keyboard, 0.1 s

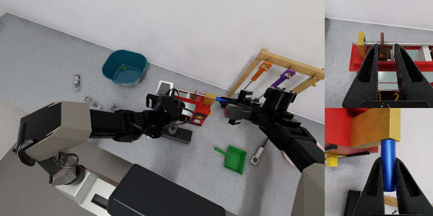R 232 518 275, -54 50 67, 19 -71 68, 15. L 27 484 293, 27 34 90, 96 -2 -28, 18. Camera 727, 0 91 42, 100 0 0

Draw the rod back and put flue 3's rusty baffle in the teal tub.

R> x15 L> d2 f1 w4 x2
